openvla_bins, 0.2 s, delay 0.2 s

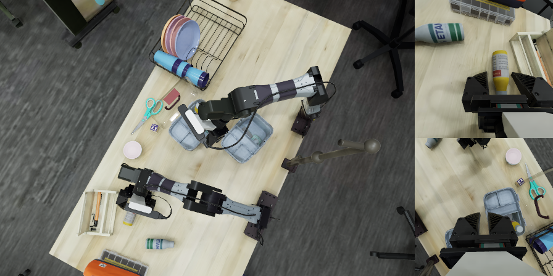R -18 -5 1051, -46 46 76, -56 -82 16, 21. L -314 305 1185, -39 78 49, -92 -34 -18, 68. Camera 1244, -1 -19 -98

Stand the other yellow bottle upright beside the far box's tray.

128 128 128 128 128 128 55 128 128 129 128 128 128 177
